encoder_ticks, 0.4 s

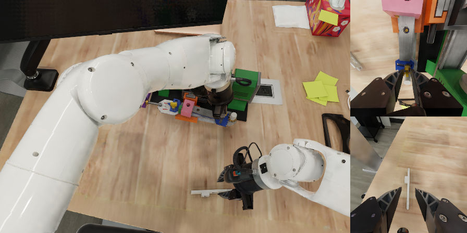R joints 7 -19 -41 -123 31 16 38, 248 -134 81, -9 49 -87, 98 19 1, 32. L joints -8 -102 52 -46 100 -22 50, 481 -125 112, -3 -28 -96, 100 -10 0, 15. Camera 81 -15 802, 47 6 -88, 13 -99 0
2122,1835,1586,647,2401,2229,2481,32,1958,882,2636,1528,3185,1802,2621,15

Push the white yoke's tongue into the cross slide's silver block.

2122,1835,1586,647,2401,2229,2481,32,1894,912,2622,1473,3175,1792,2635,14
